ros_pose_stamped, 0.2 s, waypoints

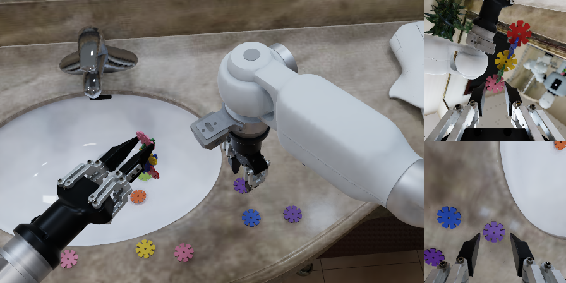R 577 -128 20, 1 0 -100, 89 45 1, 43. L 503 28 277, 72 -70 0, 65 66 -39, 31. Camera 82 -33 963, 52 -4 -85, -8 -100 0
right_pose: {position: {x: 0.5771, y: -0.1282, z: 0.0202}, orientation: {x: 0.522, y: 0.853, z: 0.003, w: 0.005}}
right_gripper: {position: 0.0433}
left_pose: {position: {x: 0.5027, y: 0.0284, z: 0.2771}, orientation: {x: 0.132, y: 0.693, z: -0.392, w: 0.590}}
left_gripper: {position: 0.0311}

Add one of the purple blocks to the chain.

right_pose: {position: {x: 0.5765, y: -0.1292, z: 0.0186}, orientation: {x: 0.523, y: 0.852, z: 0.001, w: 0.003}}
right_gripper: {position: 0.0441}
left_pose: {position: {x: 0.5027, y: 0.0285, z: 0.2770}, orientation: {x: 0.131, y: 0.693, z: -0.391, w: 0.591}}
left_gripper: {position: 0.0175}
